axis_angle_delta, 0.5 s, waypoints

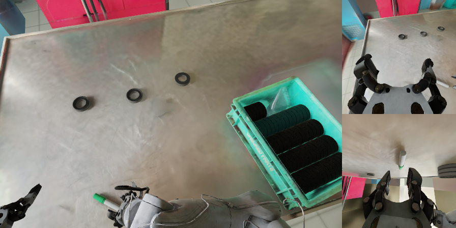R 349 114 66, 35 41 -84, -79 61 -3, 46. L 456 349 214, 94 -25 -24, -26 -97 -1, 120. Camera 230 -25 791, 48 -14 -87, -28 -96 0

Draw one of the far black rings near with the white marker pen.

right position: -0.5 1.1 -0.7; rotation: -0.15 0.56 -0.82 5.3; gripper: 4.6
